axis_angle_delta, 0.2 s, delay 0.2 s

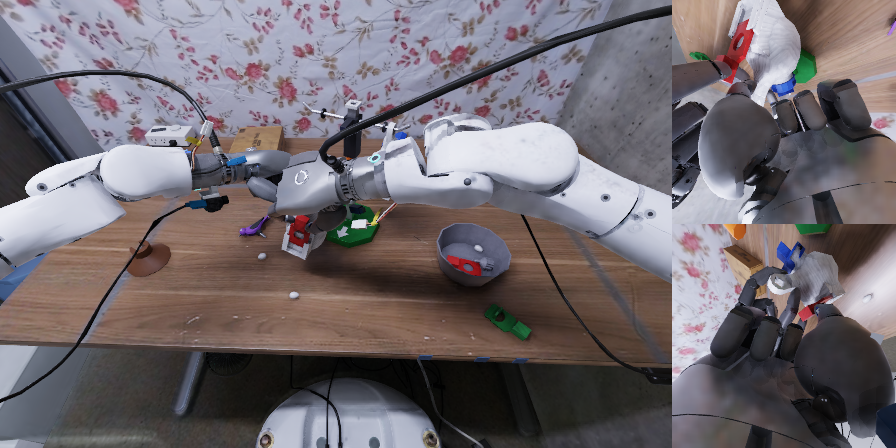R 462 94 167, 41 13 -90, -36 -88 -30, 19, tips -38 -146 234, -38 -175 234, -13 -138 139, 5 -143 129, 24 -148 124. L 518 79 158, -26 -61 -75, 96 -20 -17, 20, tips -54 153 223, -54 183 224, -25 148 130, -6 152 122, 13 163 111. Camera 111 24 538, 69 1 -73, 0 -100 -1

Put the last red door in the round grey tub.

right position: -0.3 -0.3 1.3; rotation: -0.28 -0.93 -0.25 3.6; gripper: 0.0; middle: 0.0 0.0 0.0
left position: 0.0 0.0 0.0; rotation: -0.14 0.74 0.66 0.1; gripper: 0.0; thumb: 0.0 0.0 0.0; index: 0.0 -0.1 0.0
